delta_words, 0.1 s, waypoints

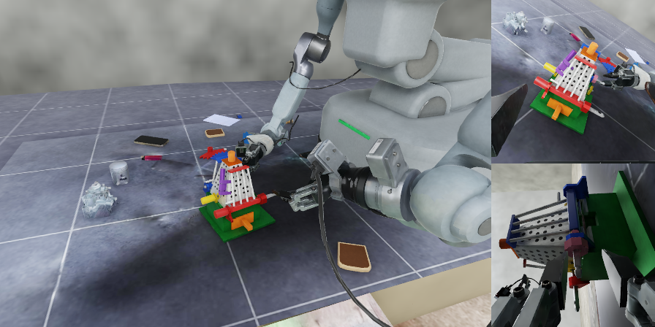R -8 500 871, -39 7 -92, 0 100 7, 34. L 83 311 536, -63 27 73, 61 -41 68, 101. Camera 584, 0 48 88, 100 0 0

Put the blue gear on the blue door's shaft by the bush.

R left 2 up 11 away 21 tipaway 7 cw 8 close 1 L right 0 tipaway 0
